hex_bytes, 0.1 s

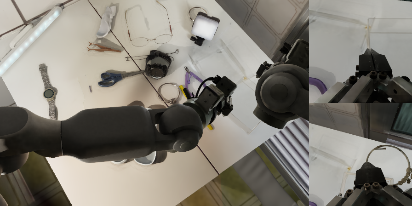R 326 704 382, 31 78 55, 86 1 -50, 3. L 244 813 383, 58 56 59, 71 0 -70, 2. Camera 841, 2 92 38, 100 -3 0

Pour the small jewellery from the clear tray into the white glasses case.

800800800800800800FFF7FA807801800800800FFF
